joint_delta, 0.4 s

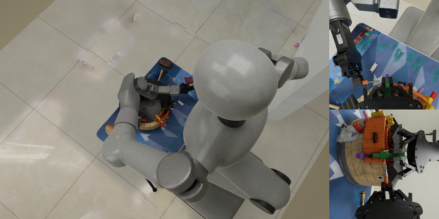R joints -18 39 -30 -75 -77 -24 -35, 296 -140 128, 61 75 -27, 23 16 96, 7. L joints -55 5 96 -56 -10 -15 -69, 266 -79 148, -51 -36 -78, -57 82 0, 7. Camera 14 285 1431, 19 -23 -95, -78 -63 0

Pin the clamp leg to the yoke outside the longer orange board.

R505490495512493507488493 L500500500500500500500493
